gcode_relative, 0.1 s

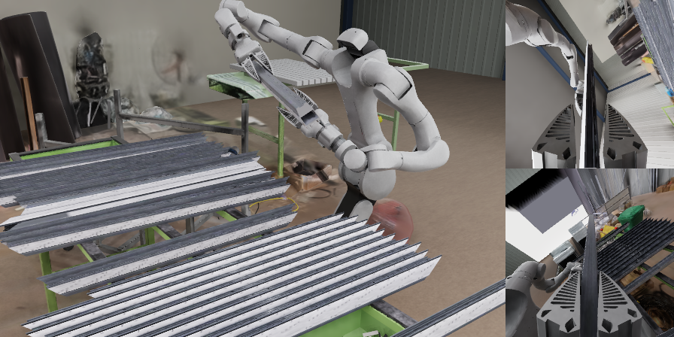R 350 -3 641, -15 85 -50, 86 -13 -49, 42. L 277 43 557, 40 -79 48, 66 -11 -74, 76. Camera 1019 1682 955, -33 -88 -34, -94 35 0

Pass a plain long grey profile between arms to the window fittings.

T1 G91 G1 X0.0 Y0.0 Z0.0 A0.0 B0.0 C0.0 S0.0
T2 G91 G1 X10.1 Y-2.4 Z8.5 A0.1 B-0.4 C0.1 S77.7
